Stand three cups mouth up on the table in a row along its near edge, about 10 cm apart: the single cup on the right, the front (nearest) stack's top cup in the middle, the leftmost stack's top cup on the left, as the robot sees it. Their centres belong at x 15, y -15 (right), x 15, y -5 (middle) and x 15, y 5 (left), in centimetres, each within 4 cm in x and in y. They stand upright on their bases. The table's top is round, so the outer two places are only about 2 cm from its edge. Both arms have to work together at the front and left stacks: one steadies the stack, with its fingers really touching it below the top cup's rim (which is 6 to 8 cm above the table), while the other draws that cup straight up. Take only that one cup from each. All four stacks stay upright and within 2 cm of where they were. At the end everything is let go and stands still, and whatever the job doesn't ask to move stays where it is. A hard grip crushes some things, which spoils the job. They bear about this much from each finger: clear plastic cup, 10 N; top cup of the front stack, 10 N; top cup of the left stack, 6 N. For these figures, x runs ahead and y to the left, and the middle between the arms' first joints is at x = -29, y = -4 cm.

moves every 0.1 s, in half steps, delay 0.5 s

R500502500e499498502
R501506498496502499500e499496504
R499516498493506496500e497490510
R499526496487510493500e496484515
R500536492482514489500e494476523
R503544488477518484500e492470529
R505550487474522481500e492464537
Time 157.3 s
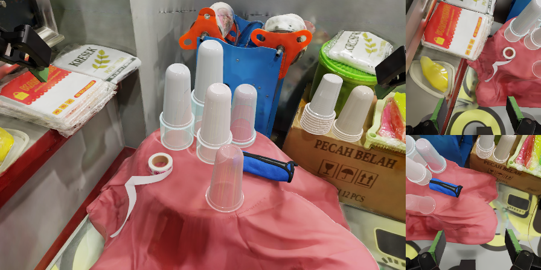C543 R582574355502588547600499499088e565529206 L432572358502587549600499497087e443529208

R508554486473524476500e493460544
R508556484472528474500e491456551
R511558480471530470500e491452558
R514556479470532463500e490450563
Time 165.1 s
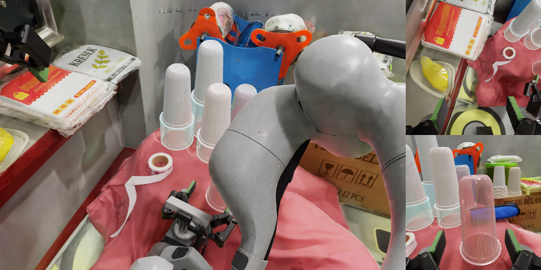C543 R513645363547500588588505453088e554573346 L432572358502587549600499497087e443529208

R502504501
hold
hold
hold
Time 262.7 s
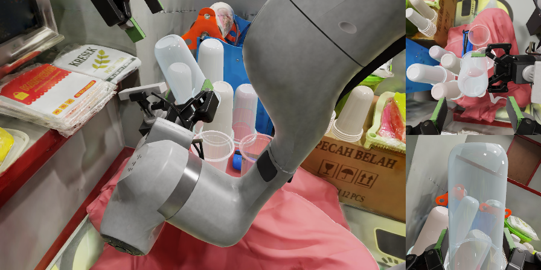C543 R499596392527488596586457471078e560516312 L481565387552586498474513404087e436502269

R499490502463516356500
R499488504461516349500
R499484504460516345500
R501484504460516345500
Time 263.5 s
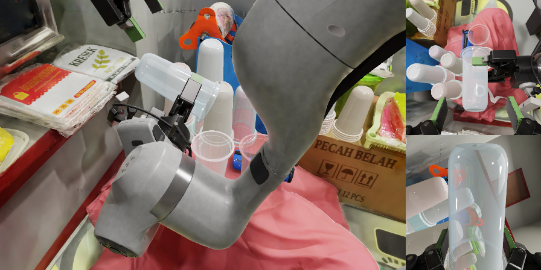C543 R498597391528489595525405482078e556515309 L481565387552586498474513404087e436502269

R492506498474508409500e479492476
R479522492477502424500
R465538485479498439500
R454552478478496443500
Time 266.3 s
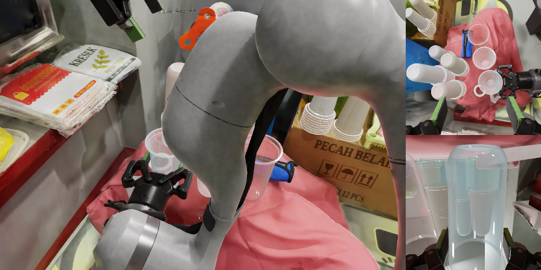C543 R485639384523501597403499523078e534538326 L481565387552586498474513404087e436502269

R493512504502492499500
R495512505503492497500
R497510503503494497500
R498508501
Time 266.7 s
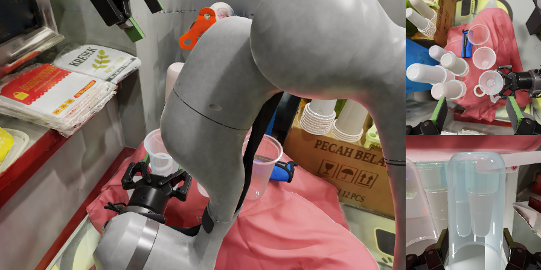C543 R485640384523501597403499523078e533539326 L481565387552586498474513404087e436502269

hold
hold
R498496499
R500496500
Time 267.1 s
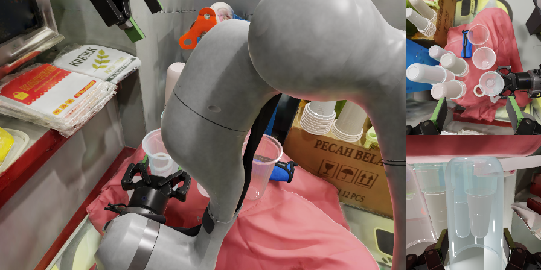C543 R484642385521501598402499521078e533541327 L481565387552586498474513404087e436502269

hold
hold
hold
R500502500500500500510
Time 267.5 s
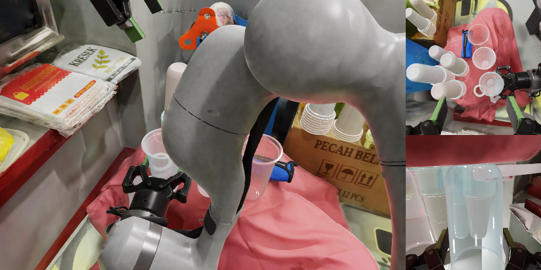C543 R484643384520500598402499520078e533542328 L481565387552586498474513404087e436502269

R500508500500500500510
R500508500500500500509
R500508500
R501508496
R502508494
R502506484
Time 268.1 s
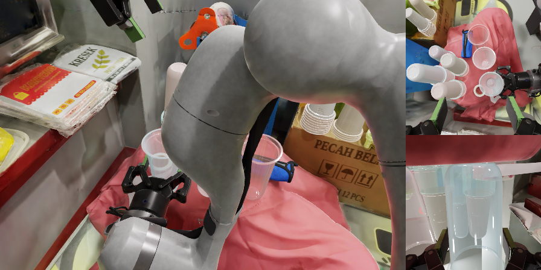C543 R484643384520500598402499520087e532542327 L481565387552586498474513404087e436502269

R503504474
R498504460
R497504448
R496502443
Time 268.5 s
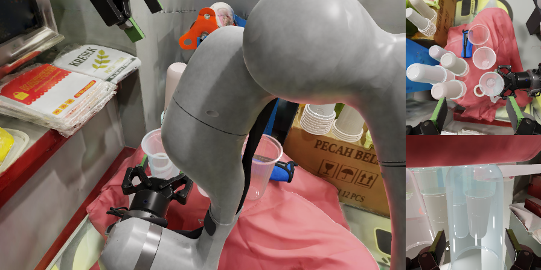C543 R484643384520500598402500520087e532542327 L481565387552586498474513404087e436502269

R500502444
R505502450497506503500
R507500458497506503500
R510500463496506501500
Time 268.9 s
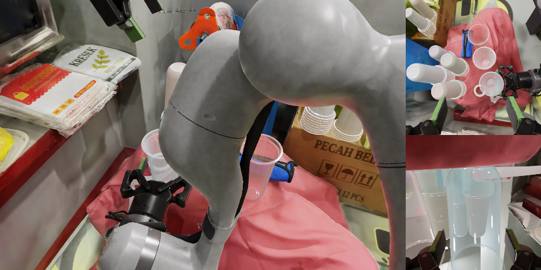C543 R483643382518499598402500518087e531543327 L481565387552586498474513404087e436502269

R512502470496506501500
R512502470496506501500
R512500468496508501500
R513500466498508501500
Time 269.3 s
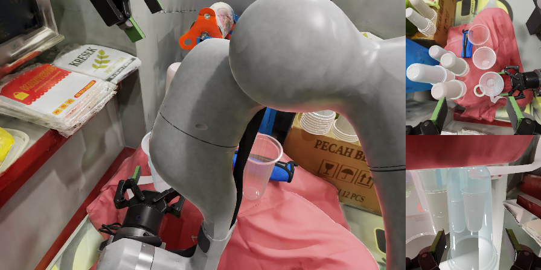C543 R480643376517498599401500517087e528544326 L481565387552586498474513404087e436502269

R512500470497506503500
R512502476497506503500
R515502481495506503500
R518502486496508501500
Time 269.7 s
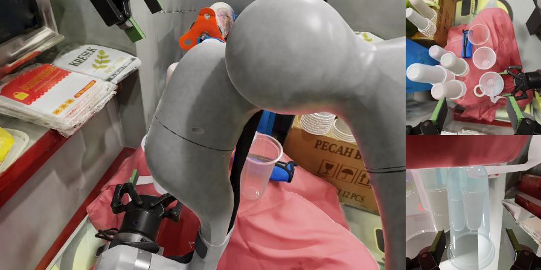C543 R480644373517498599401500517087e527544326 L481565387552586498474513404087e436502269

R518502486496508501500
R518502486496508501500
R514500487498506501500
R508500492
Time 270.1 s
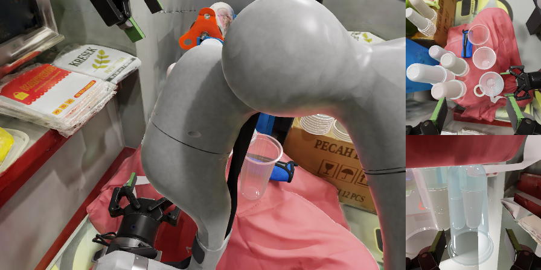C543 R479643372516498599401500516087e526545326 L481565387552586498474513404087e436502269

R505500497
R504500499
R504500501
hold
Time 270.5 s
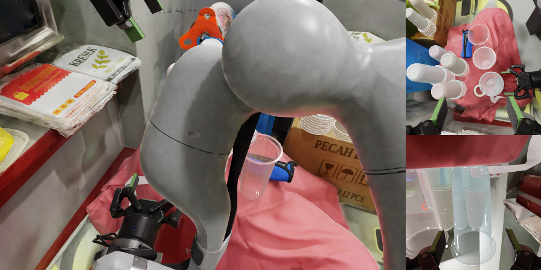C543 R480644370519499598402500519087e526545326 L481565387552586498474513404087e436502269

hold
hold
hold
hold
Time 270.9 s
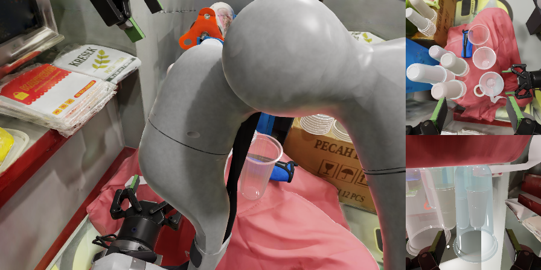C543 R481644370520499598402500520087e526545325 L481565387552586498474513404087e436502269

hold
hold
hold
hold
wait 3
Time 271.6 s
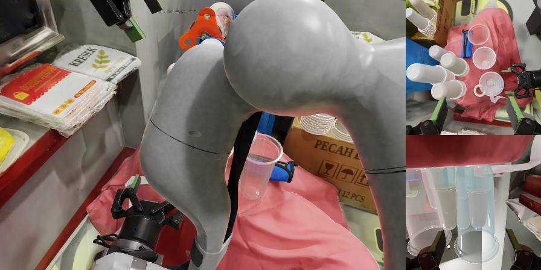C543 R481644370520499598402499520087e526544326 L481565387552586498474513404087e436502269

hold
hold
hold
hold
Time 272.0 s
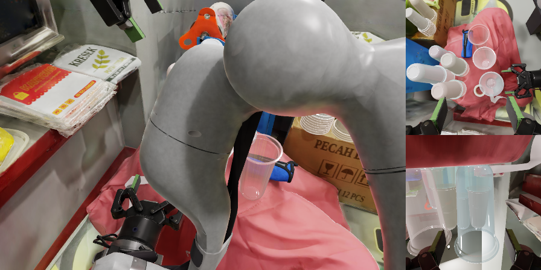C543 R481644370520499598402499520087e526544326 L481565387552586498474513404087e436502269

hold
hold
hold
hold
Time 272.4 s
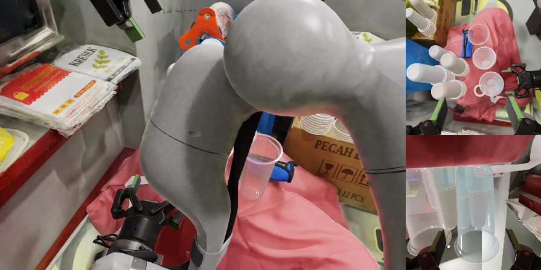C543 R481644370520499598402499520087e526544326 L481565387552586498474513404087e436502269

done
